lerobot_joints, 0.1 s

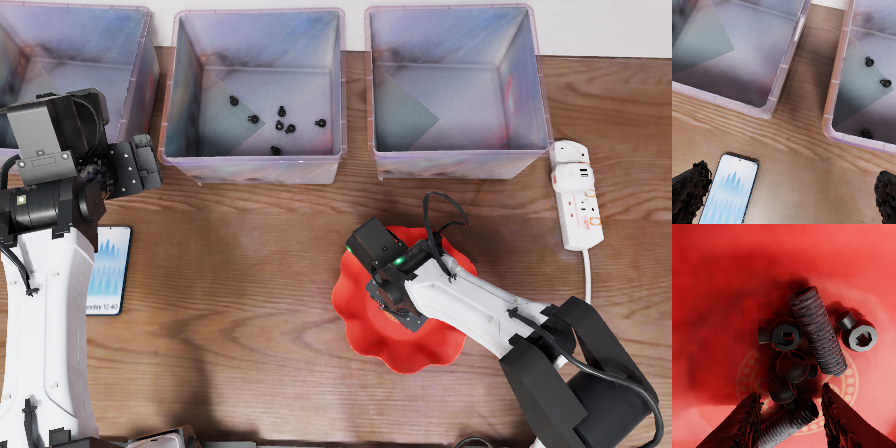R joints 40 107 59 -40 6 81, 257 -70 19, 10 -7 -99, -67 -75 -1, 32. L joints 13 85 77 -43 2 0, 390 345 250, 62 15 -77, 23 -97 0, 89. Camera 57 45 914, 35 0 -94, 2 -100 1
{"right_j1.pos": 40.1, "right_j2.pos": 107.0, "right_j3.pos": 59.3, "right_j4.pos": -40.3, "right_j5.pos": 5.9, "right_j6.pos": 80.8, "right_grip.pos": 35, "left_j1.pos": 12.8, "left_j2.pos": 84.8, "left_j3.pos": 76.7, "left_j4.pos": -42.6, "left_j5.pos": 1.8, "left_j6.pos": 0.0, "left_grip.pos": 100}

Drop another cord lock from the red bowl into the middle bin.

{"right_j1.pos": 39.2, "right_j2.pos": 107.4, "right_j3.pos": 59.6, "right_j4.pos": -40.3, "right_j5.pos": 5.8, "right_j6.pos": 80.0, "right_grip.pos": 36, "left_j1.pos": 12.8, "left_j2.pos": 84.8, "left_j3.pos": 76.7, "left_j4.pos": -42.6, "left_j5.pos": 1.8, "left_j6.pos": 0.0, "left_grip.pos": 100}
